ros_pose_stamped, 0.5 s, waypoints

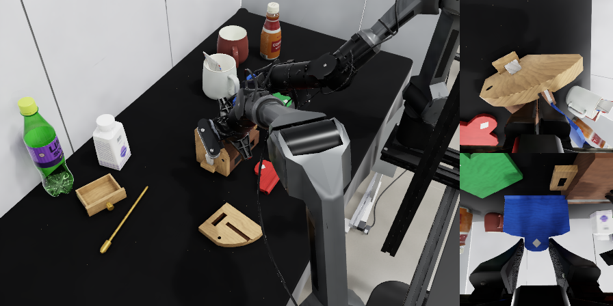R 369 -160 126, 86 -11 -49, 13 99 0, 44. L 371 -30 51, 45 -30 -84, 70 -46 54, 0. Camera -2 635 787, 33 -61 -72, -88 -48 0
right_pose: {position: {x: 0.3688, y: -0.1602, z: 0.1256}, orientation: {x: 0.056, y: 0.862, z: -0.032, w: 0.503}}
right_gripper: {position: 0.0438}
left_pose: {position: {x: 0.3714, y: -0.0296, z: 0.0508}, orientation: {x: 0.844, y: 0.457, z: 0.133, w: 0.249}}
left_gripper: {position: 0.0000}

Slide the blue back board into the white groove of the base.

right_pose: {position: {x: 0.3742, y: -0.1431, z: 0.1268}, orientation: {x: 0.057, y: 0.862, z: -0.027, w: 0.503}}
right_gripper: {position: 0.0390}
left_pose: {position: {x: 0.3662, y: -0.0265, z: 0.0373}, orientation: {x: 0.848, y: 0.459, z: 0.127, w: 0.232}}
